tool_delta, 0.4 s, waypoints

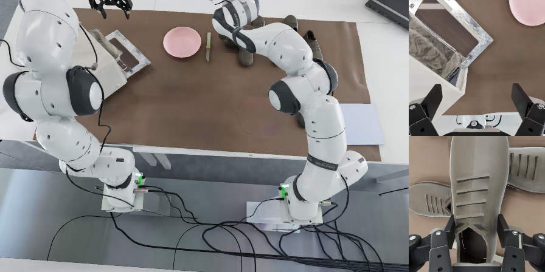R 135 973 897, 9 97 21, 16 19 -97, 52. L -343 753 758, 3 100 -8, 100 -3 -7, 88. Camera 1085, 0 94 33, 100 0 0

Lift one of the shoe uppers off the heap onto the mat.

R384574468504490444460
